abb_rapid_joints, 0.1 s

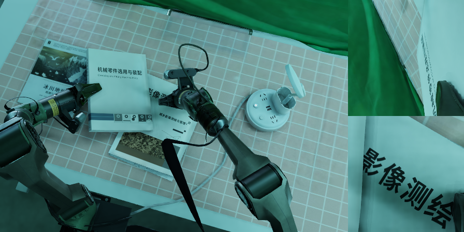R joints 48 138 -113 0 41 21, 396 137 24, 32 34 -89, 46 -87 -17, 0. L joints 46 100 -38 99 -67 70, 321 365 98, 73 -54 -41, -20 41 -89, 20. Camera 23 31 1032, 29 9 -95, 30 -96 0
T_ROB_R: MoveAbsJ [48.3,138.1,-113.0,0.1,40.6,21.1], vmax, fine, tool0;
T_ROB_R: g_MoveTo 0.0;
T_ROB_L: MoveAbsJ [46.1,100.4,-38.4,98.6,-67.3,70.1], vmax, fine, tool0;
T_ROB_L: g_MoveTo 19.6;

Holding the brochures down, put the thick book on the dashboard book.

T_ROB_R: MoveAbsJ [47.3,139.3,-114.5,0.8,42.2,20.6], vmax, fine, tool0;
T_ROB_L: MoveAbsJ [52.2,94.1,-40.1,95.9,-67.2,59.3], vmax, fine, tool0;
T_ROB_L: g_MoveTo 0.0;
